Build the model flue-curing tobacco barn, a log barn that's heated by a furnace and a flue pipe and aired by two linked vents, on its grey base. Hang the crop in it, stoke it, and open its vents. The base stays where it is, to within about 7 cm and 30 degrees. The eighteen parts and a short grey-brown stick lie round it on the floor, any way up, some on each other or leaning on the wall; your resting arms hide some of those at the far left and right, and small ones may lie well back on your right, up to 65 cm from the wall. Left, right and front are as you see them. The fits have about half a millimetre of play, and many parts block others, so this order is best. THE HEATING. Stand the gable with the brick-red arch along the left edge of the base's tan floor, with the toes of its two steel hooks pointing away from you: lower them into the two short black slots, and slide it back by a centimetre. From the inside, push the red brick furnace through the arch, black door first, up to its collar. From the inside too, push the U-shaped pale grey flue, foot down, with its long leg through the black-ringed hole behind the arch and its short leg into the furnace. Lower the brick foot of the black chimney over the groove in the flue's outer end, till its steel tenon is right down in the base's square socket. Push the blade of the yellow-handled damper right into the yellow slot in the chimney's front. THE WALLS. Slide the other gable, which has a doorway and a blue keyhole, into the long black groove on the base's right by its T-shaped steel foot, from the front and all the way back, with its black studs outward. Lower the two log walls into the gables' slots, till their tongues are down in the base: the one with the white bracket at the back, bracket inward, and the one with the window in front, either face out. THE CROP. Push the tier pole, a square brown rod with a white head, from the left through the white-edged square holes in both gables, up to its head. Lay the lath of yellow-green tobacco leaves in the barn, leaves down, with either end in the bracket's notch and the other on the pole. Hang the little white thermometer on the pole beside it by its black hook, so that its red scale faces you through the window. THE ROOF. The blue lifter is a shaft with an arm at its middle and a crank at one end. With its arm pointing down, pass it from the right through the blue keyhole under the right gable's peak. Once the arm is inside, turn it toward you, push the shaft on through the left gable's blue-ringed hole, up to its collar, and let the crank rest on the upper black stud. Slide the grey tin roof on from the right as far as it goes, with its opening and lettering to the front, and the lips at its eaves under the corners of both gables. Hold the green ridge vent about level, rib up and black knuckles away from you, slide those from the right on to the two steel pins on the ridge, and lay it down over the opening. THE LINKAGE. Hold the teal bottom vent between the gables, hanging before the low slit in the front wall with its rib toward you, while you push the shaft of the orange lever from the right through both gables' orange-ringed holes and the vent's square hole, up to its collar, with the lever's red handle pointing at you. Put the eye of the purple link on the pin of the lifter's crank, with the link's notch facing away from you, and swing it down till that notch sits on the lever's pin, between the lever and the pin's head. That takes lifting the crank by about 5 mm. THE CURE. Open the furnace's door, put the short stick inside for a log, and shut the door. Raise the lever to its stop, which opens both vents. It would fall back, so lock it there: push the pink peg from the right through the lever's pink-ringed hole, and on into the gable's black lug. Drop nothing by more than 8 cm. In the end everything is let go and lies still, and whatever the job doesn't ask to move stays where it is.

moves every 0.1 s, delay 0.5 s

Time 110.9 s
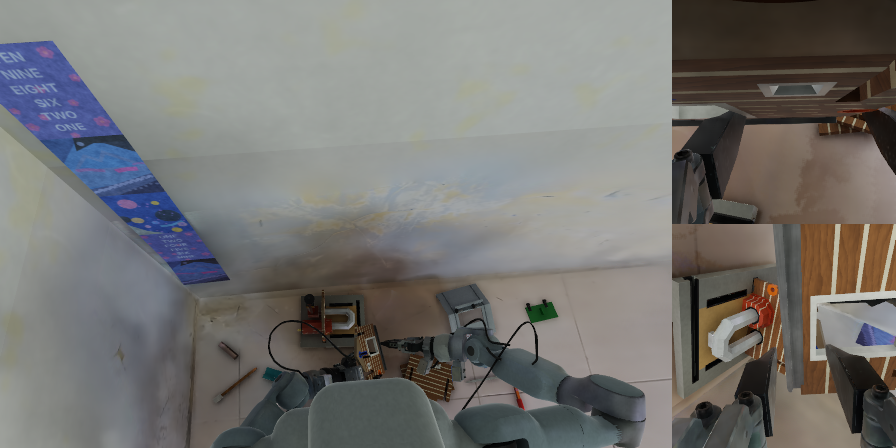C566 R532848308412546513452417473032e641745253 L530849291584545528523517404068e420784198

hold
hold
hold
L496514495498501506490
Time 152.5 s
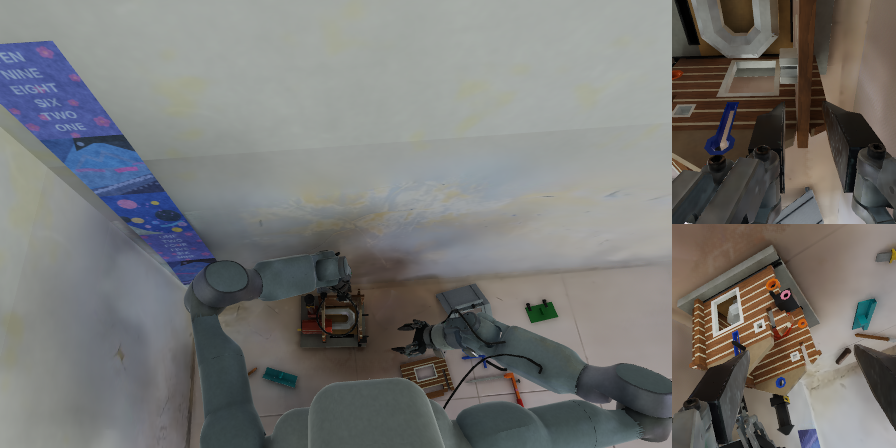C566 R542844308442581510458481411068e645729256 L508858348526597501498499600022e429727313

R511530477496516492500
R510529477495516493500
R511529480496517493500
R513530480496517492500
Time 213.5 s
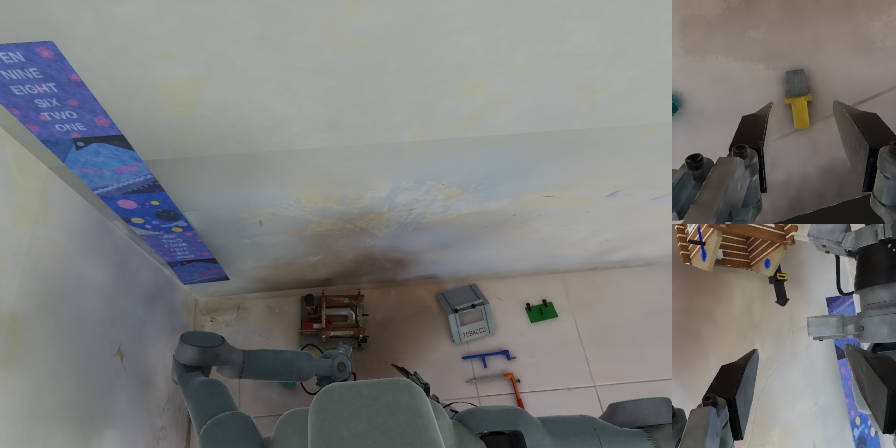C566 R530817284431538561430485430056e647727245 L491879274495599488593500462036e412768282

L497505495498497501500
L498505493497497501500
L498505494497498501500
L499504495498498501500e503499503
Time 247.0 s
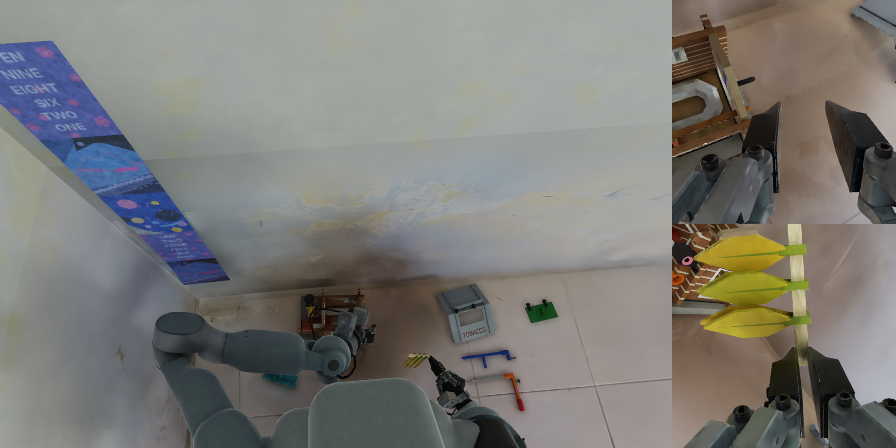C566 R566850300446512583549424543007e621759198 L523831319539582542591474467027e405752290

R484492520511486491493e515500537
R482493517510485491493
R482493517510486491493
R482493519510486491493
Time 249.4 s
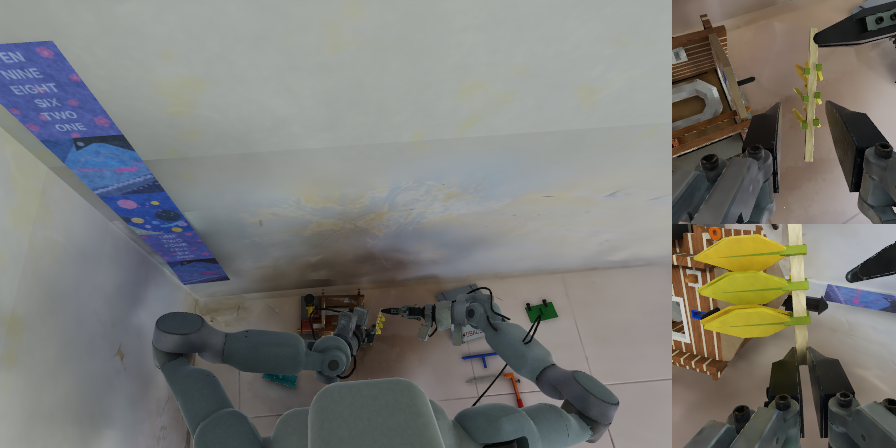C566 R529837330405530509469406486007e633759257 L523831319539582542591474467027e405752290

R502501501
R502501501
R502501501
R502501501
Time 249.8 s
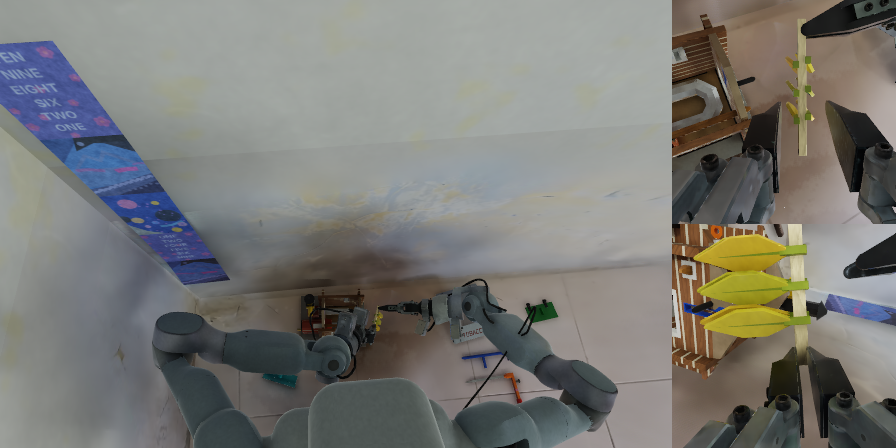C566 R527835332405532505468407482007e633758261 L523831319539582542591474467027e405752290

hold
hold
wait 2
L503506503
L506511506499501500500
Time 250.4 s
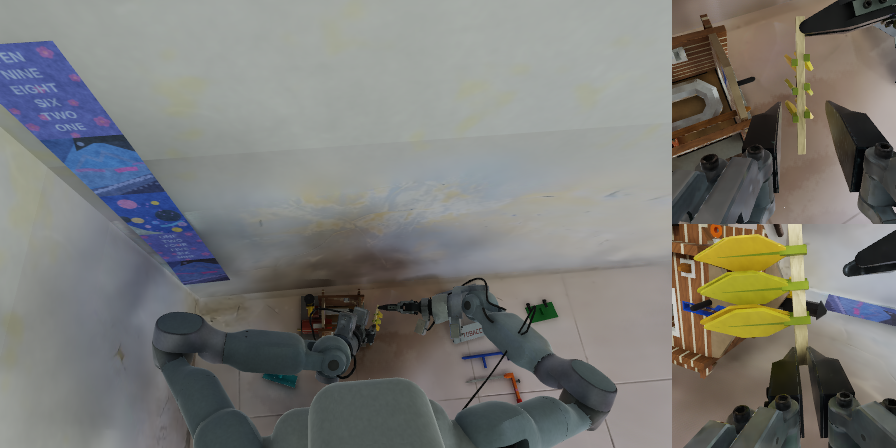C566 R528836332406532505467407482007e632758261 L523831319539582542591474467027e405752290

L504511506
L502510506
L503509505
L502508504
L501505503
L501505502
L502506503
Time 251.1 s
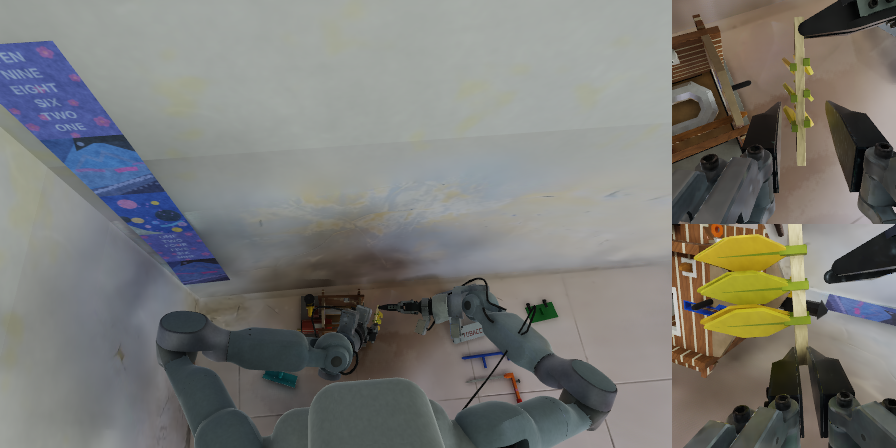C566 R528836332406532505467407482008e633758261 L525835321539582541590473467027e407753291

L502507503
L502507503
L501505502500500501474
L500503501500500501474
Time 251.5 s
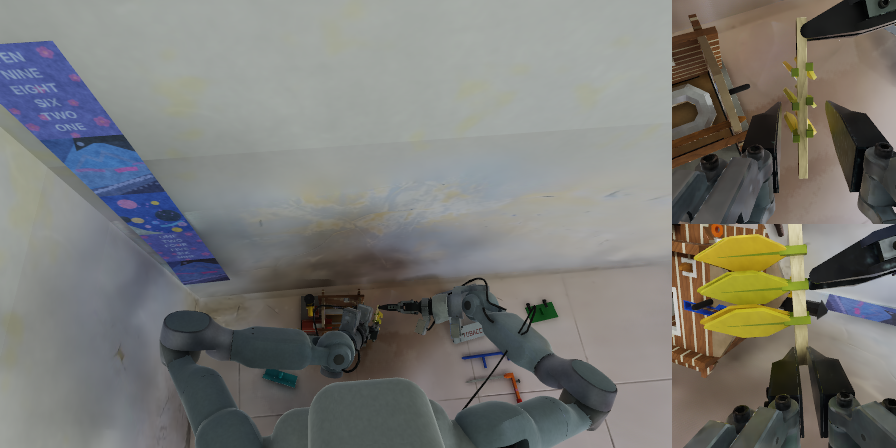C566 R528836332406532505467407482008e633758261 L526837322539582541590473467027e408754292

L500501501500500500484
L499501500500500500489
L499500500500500500489
L499500500500500500489
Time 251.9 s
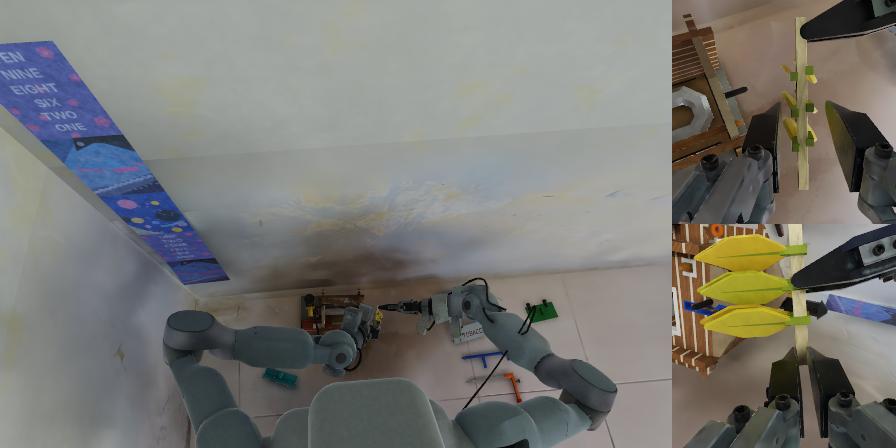C566 R528836332406532505467407482008e633758261 L527839323539582541591473467017e410755292

hold
hold
hold
hold
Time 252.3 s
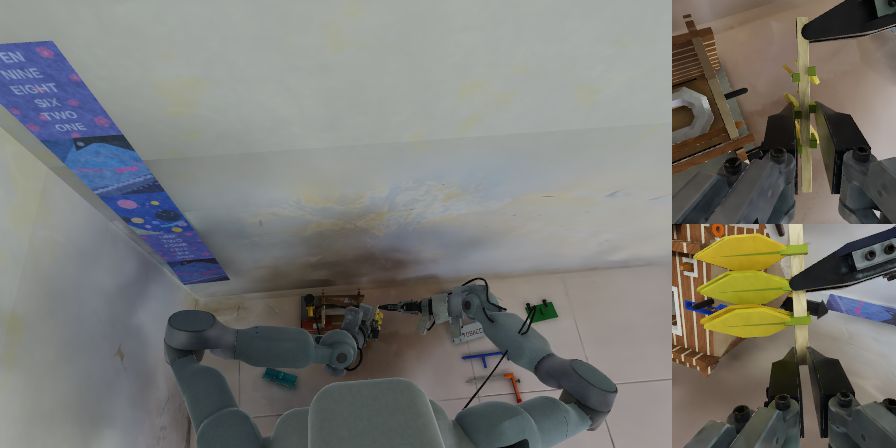C566 R528836332406533505467407482008e633758261 L527839323539582541590473467012e410755292

R500500500500500500514
R500500500500500500510
R500500500500500500508
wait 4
R508498500
R514495499
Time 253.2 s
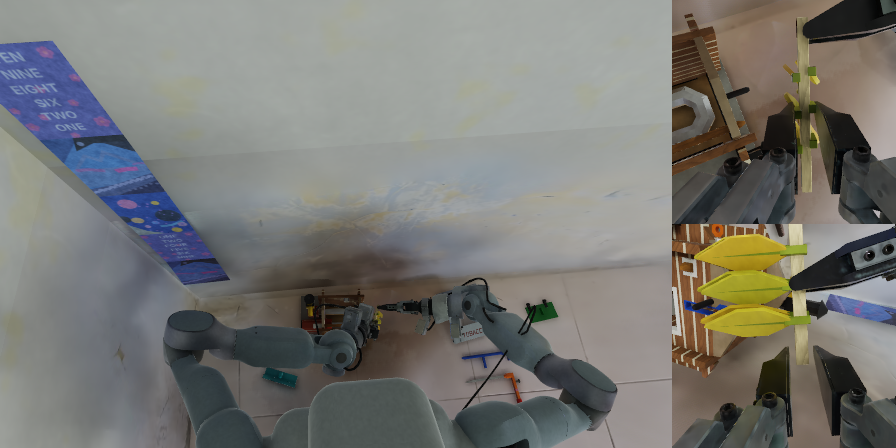C566 R528836332406533505467407482016e633757261 L527839323539583541591474467012e410755292

R516496499
R509498499
R507498499e505488506
R508497499e506486507
R509498499
R507498499
R507498500
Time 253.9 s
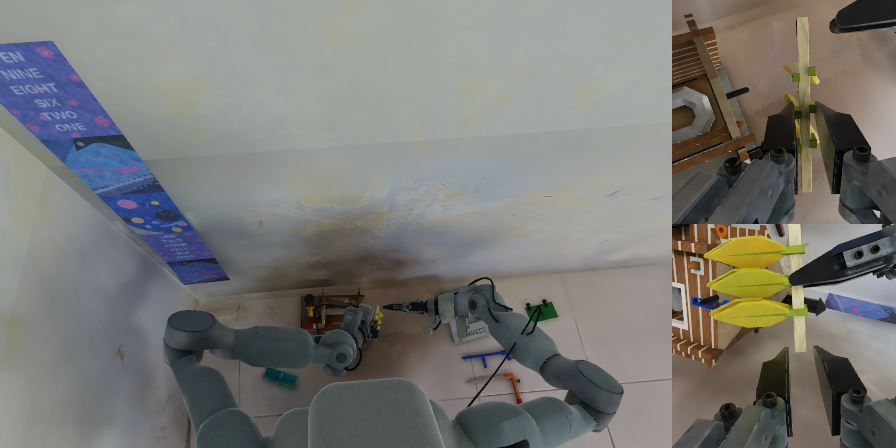C566 R533834332406533505467407481016e635754261 L527839323539583541591474467012e410755292

R508499500
R506499499e503491504
R503500499e503492505
hold
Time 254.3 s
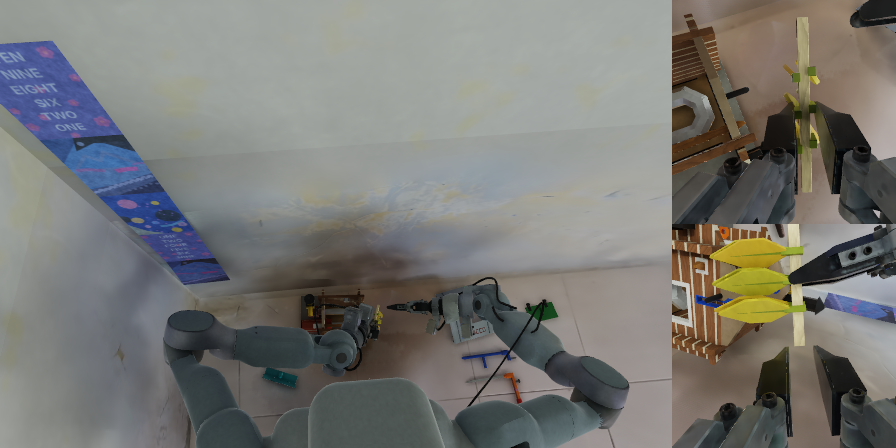C566 R535833332406532505467407481016e636751262 L527839323539583541591474467012e410755292

hold
hold
hold
hold
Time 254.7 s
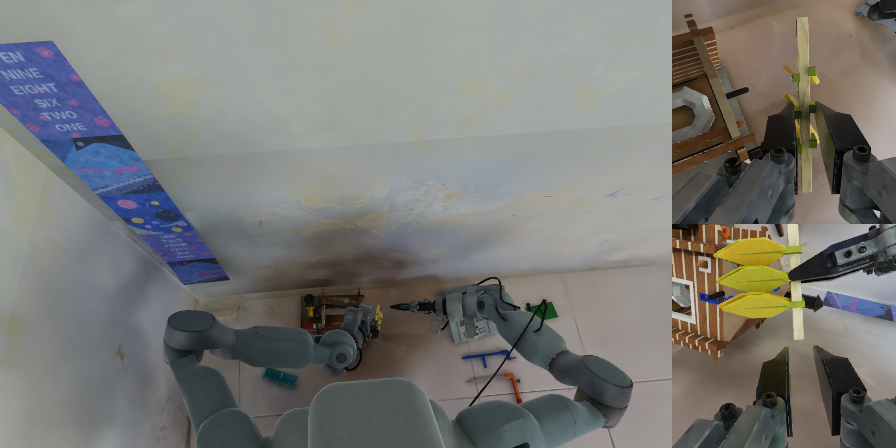C566 R538833332406533505467408482016e637749263 L527839323539583541591474467013e410755292

hold
L489490506497495504490
L478481512493491509490
L479476520494490509490
L479481521494489509490
L477500518493489509490
L479510519495491508490
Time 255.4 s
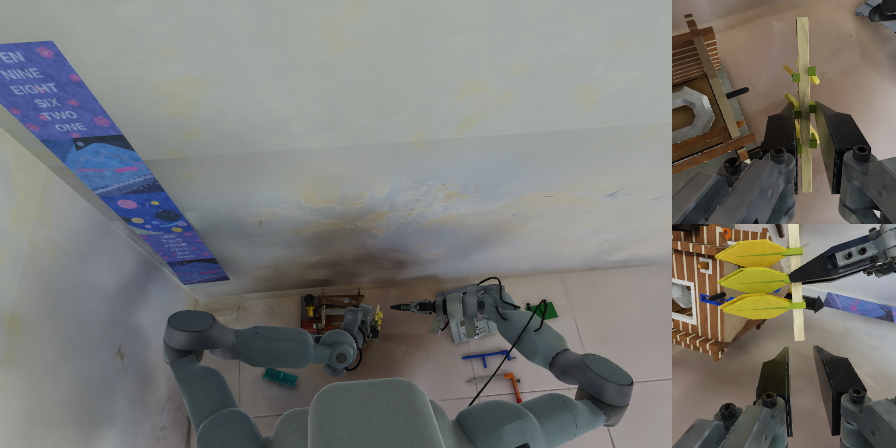C566 R538833331406533505467407482016e637749263 L524840322535585539592476471013e410754293

L483513513496493506490
L488511510497495504490
L490511508498495504490e507493508
L491511507498496504490e507491510
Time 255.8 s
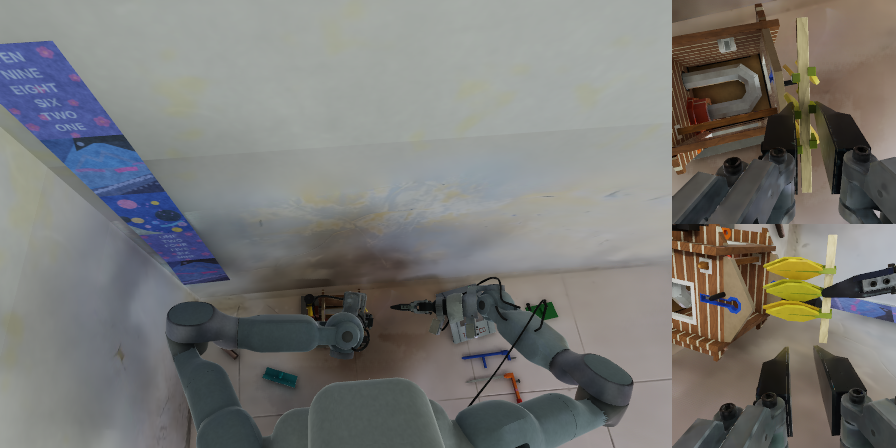C566 R538833331406533505467407482016e637749263 L515834328517593533598487487013e413751297

L492509507498498503490
L493507506499498502490
L495506504499498502490
L496506503499498502490e505491508
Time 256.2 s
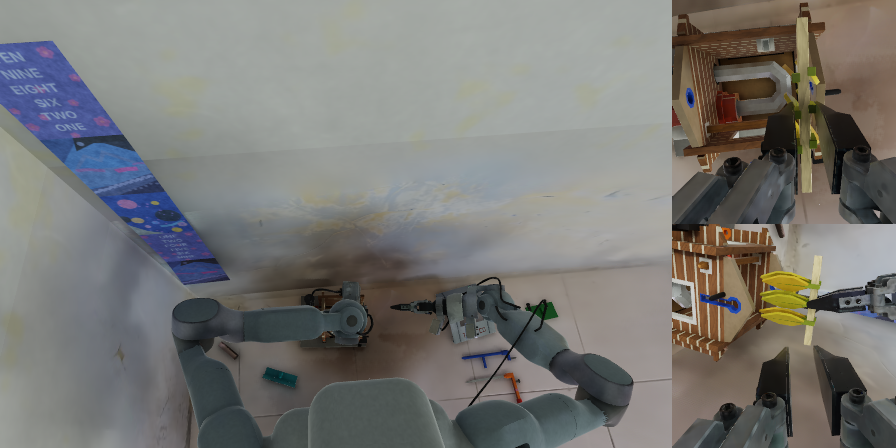C566 R538833331406533505467407482016e637749263 L509840332507595529600494496013e416751299

L495506503499497502490e505489509
L493505506499498502490
L495504504
L498501503
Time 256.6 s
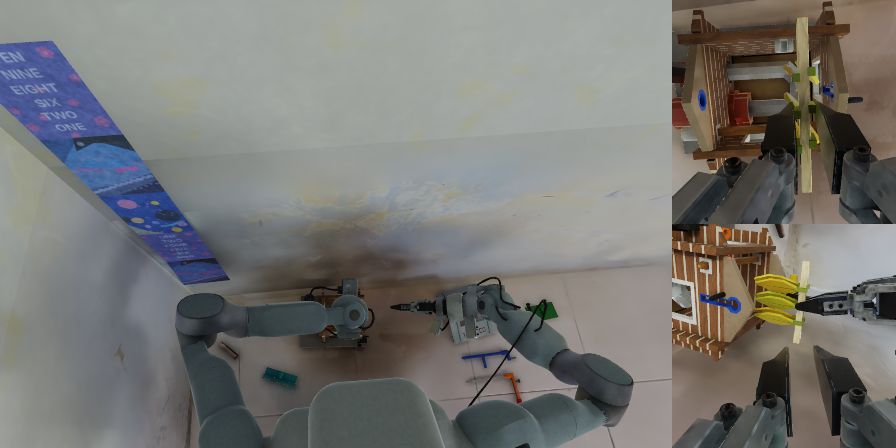C566 R538833331406533505467407482016e637749263 L507843334503596527600497499013e418749301

Le501494504
Le501494503
L499499502
hold
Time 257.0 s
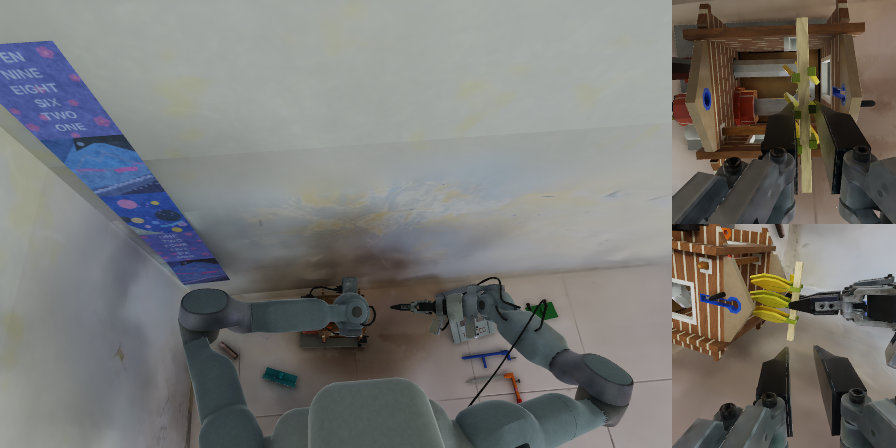C566 R538833331406533505467407482016e637749263 L505845334500597526600499501013e419747303

hold
hold
hold
L499500501
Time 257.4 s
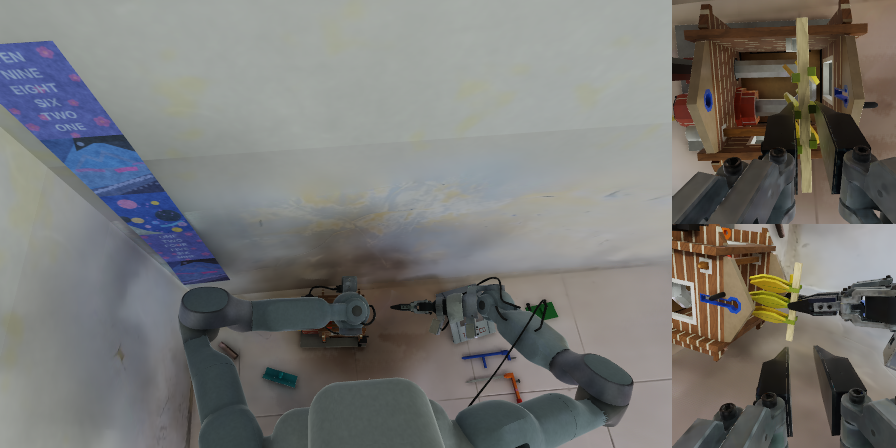C566 R538833331406533505467407482016e637749263 L505845334500597525600499501013e420746303

L499501501500502500490
L499510500
L499519501e505502502
L500524498e507505501
L500520498
L500516498
L501510497
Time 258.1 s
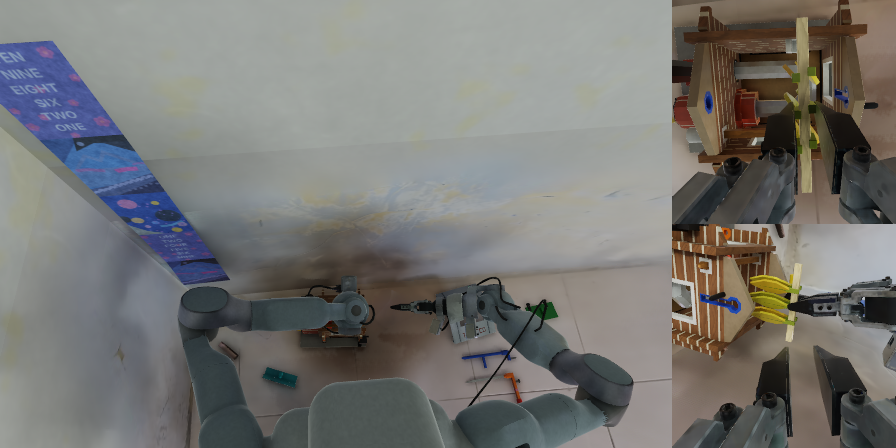C566 R538833331406533505467407482017e637749263 L505846335501597526600499500013e420746303

L501508497
L501508498
L501509498
L501509498
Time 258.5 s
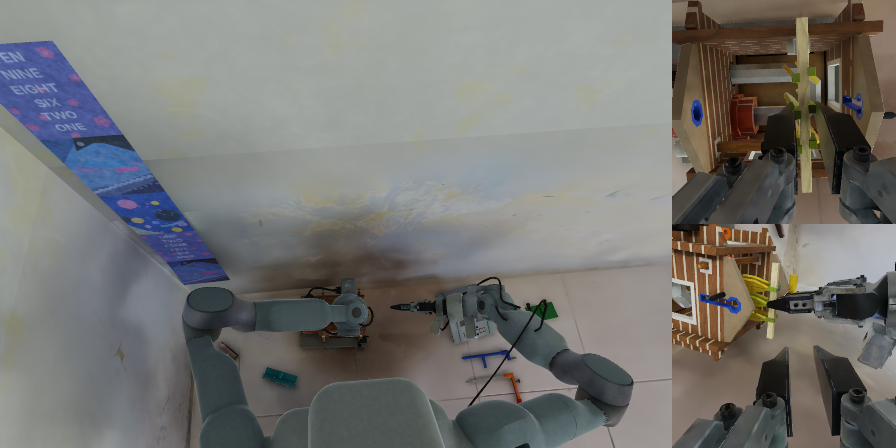C566 R538833331406533505467407482017e637749263 L505854335501597526600499500013e421747303

L501509498
L501509498
L501506498
L501503498
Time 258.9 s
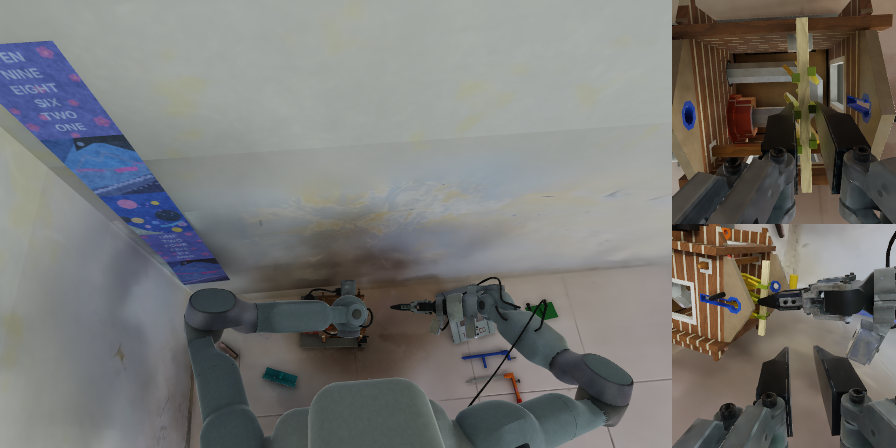C566 R538833331406533505467407482017e637749263 L505857335500597526600499500013e422749303

L501502498
L501502498
L501501498
hold
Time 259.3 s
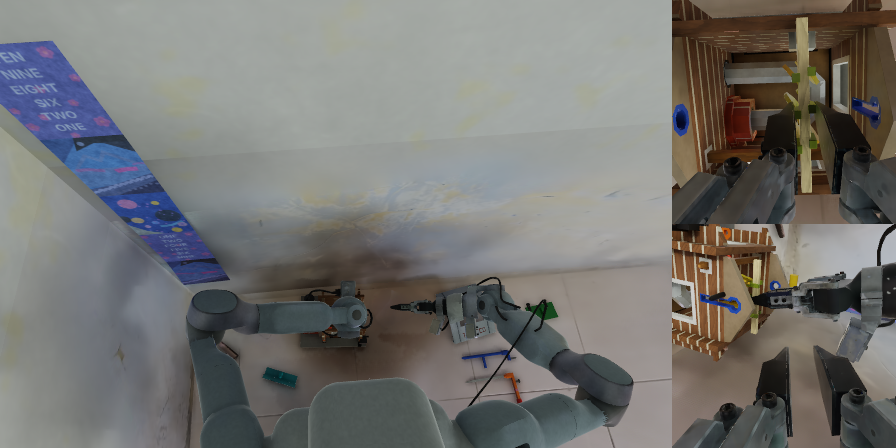C566 R538833331406533505467407482017e637749263 L505859335500597526600500500013e423750303

hold
hold
hold
L500503499
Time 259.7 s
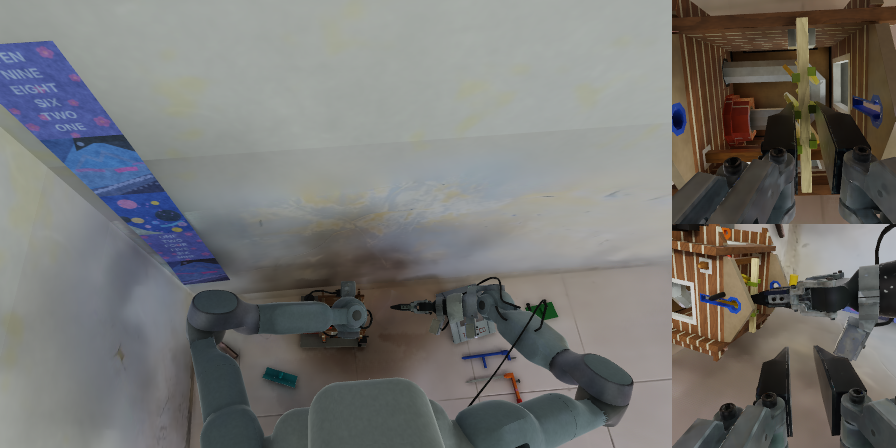C566 R538833331406533505467407482017e637749263 L505860335501597526600499500013e423750303

L500506499
L500506500
L500506501
L500507501
L499506500
L498503500
hold
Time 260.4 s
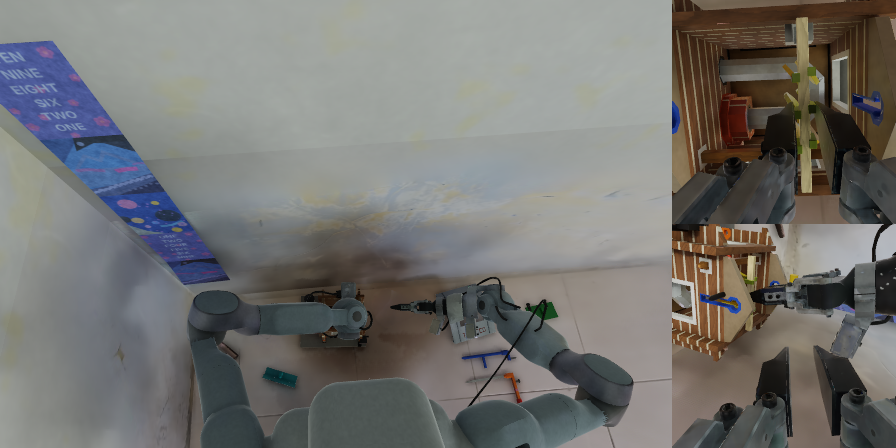C566 R538833331406533505467407482017e637749263 L505861334501597525600499499013e423751302

hold
hold
L499502501
L499505501
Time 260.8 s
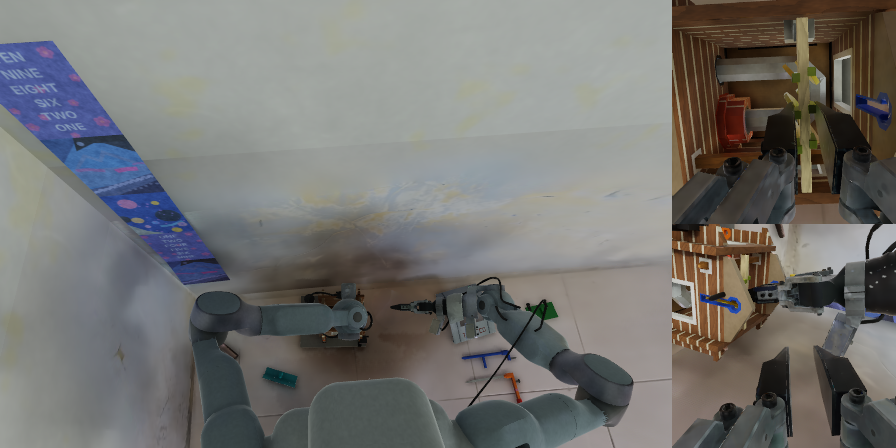C566 R538833331406533505467407482017e637749263 L505863334501597525600499499013e424752302

L499506500
L500506500
L500505500
L500505500
L500503500
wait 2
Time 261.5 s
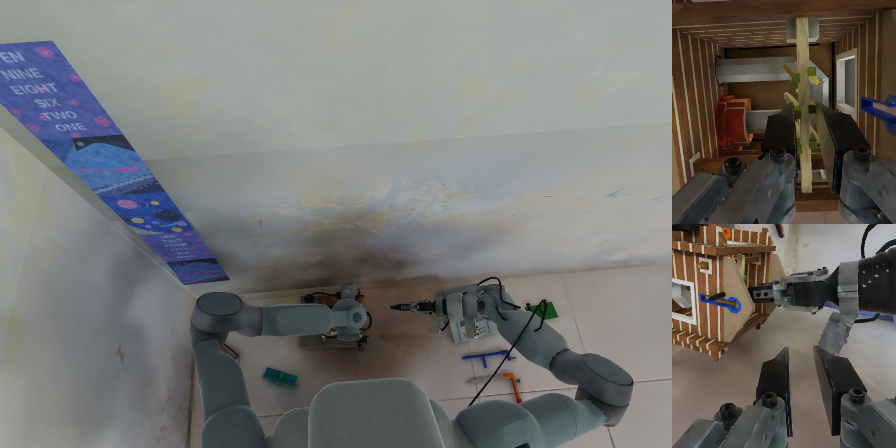C566 R538833331406533505467407482017e637749263 L505865335501597525600499500013e424753302

hold
L500500500500500500516
L500500500500500500516
L500500500500500500513
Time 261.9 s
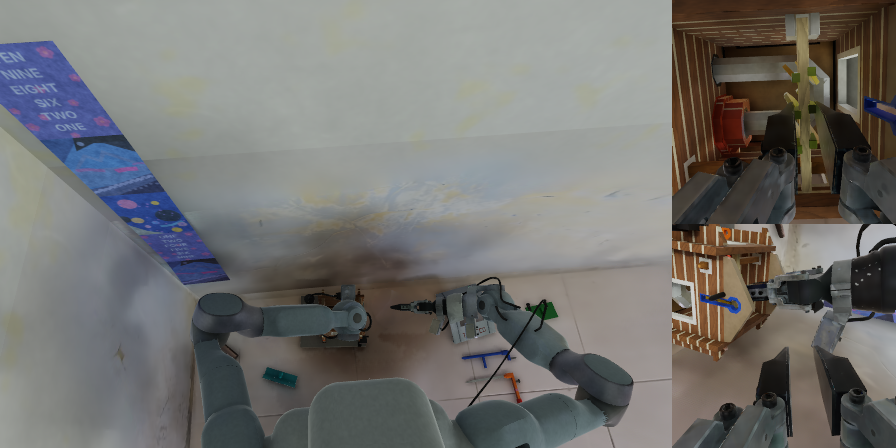C566 R538833331406533505467407482017e637749263 L505866335501597525600499500013e425753302

hold
hold
hold
hold
hold
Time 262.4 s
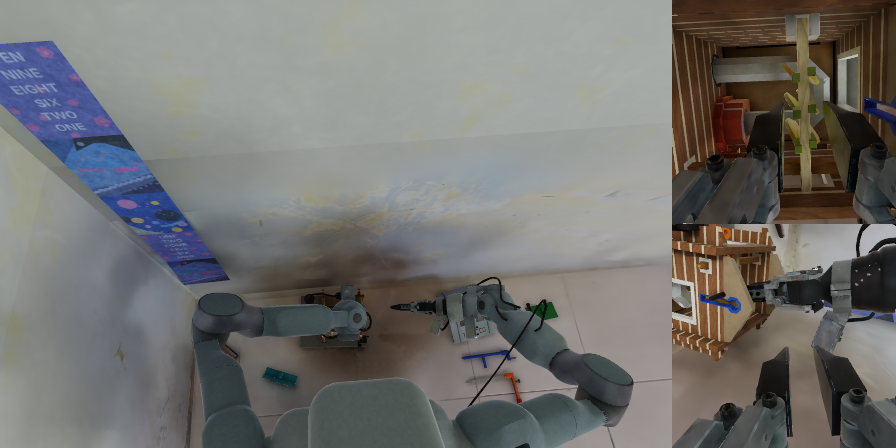C566 R538833331406533505467407482017e637748263 L505866335501597525600499500026e425753302

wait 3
R510507491499500495509 L500493499
R520514481497500490509 L500487497
R525518476496499488506 L500482497
R513511483498499493500 L501487499
R513511484498499493500 L501487498
R518515479497499490500 L500484497
R524518476496499488500e508479496 L501481497
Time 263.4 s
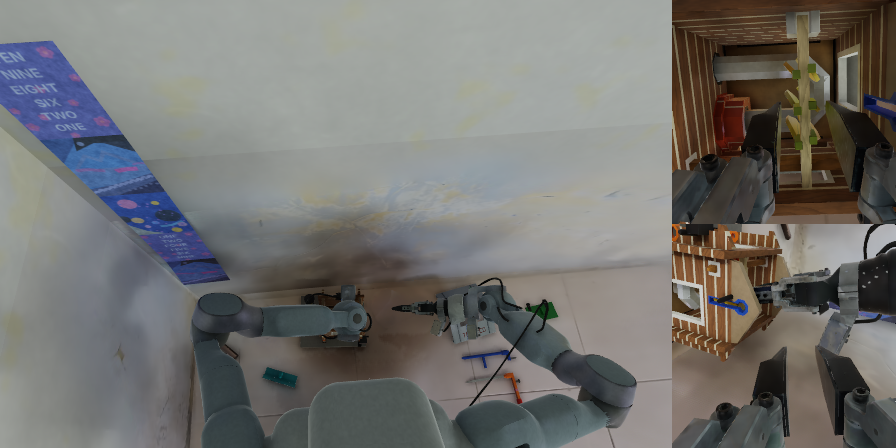C566 R542835329408539505460410483023e639746262 L505865334500597525600500499027e424753302

R513510483497499493500e504486501 L501487499
R513510484498499493500 L501494500
R519514481497499490500 L499498501
R524517477496499488500 L499498501
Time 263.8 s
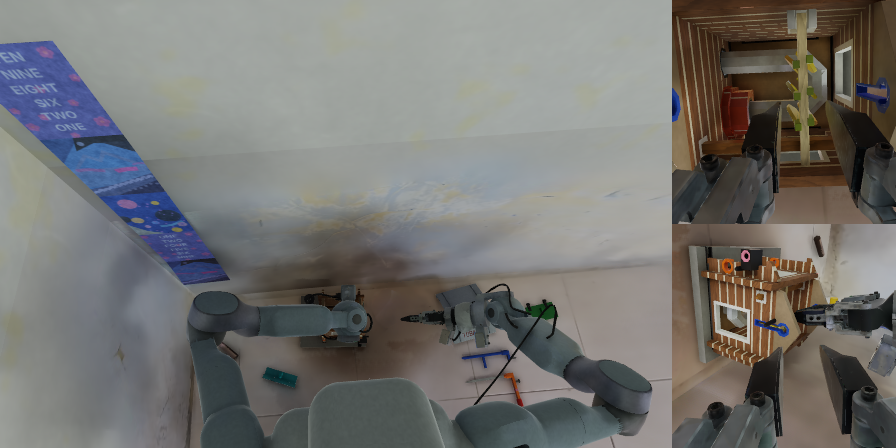C566 R550841321414551503449415486025e642740259 L504859332500597525600500499027e422751302

R513510485497499493500 L500498501
R513510484497499493500
R520515480497499489500
R524517474496499488500
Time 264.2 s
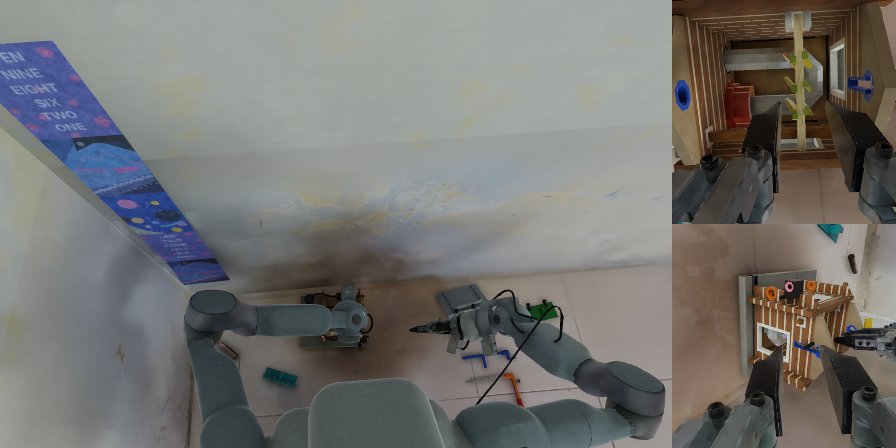C566 R557846314422562499438422489025e644734257 L505857332501597525600499499027e421749303

R512510483498499494500
R513510483498499493500
R520515480497499489500
R523517475496499488500
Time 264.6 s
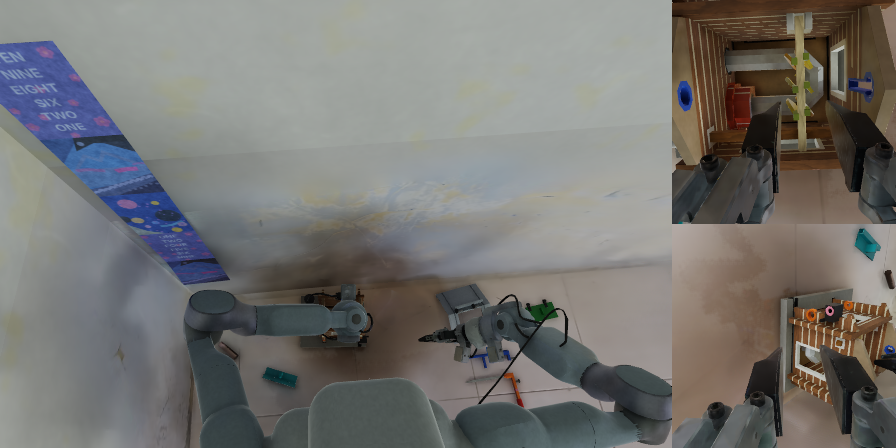C566 R565852307431573496428431491025e645730255 L505856332501597525600499500027e421749303

R513510483497499494500
R514510483497499493500
R521515480497499489500
R523516474496499488500
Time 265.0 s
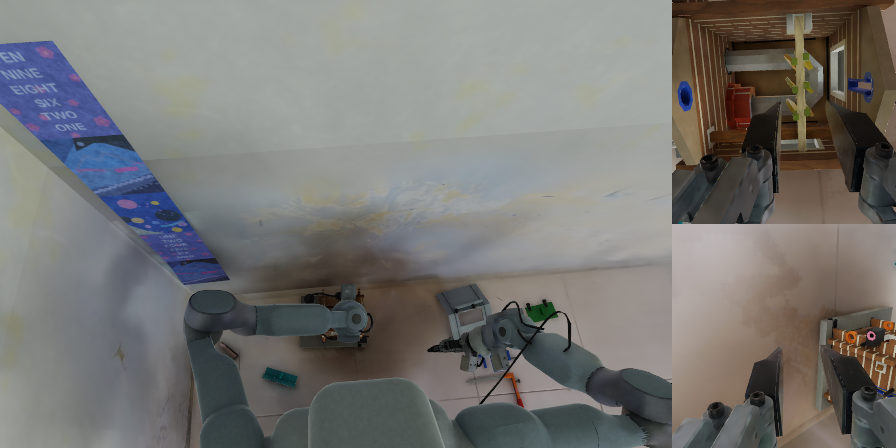C566 R573857300442581492419441492025e646727254 L505856332501597525600499500027e421749303

R513510483497499494500 Le502495503
R513510484497499494500 Le502495503
R521515480497499490500
R523517474496499488500e500499504
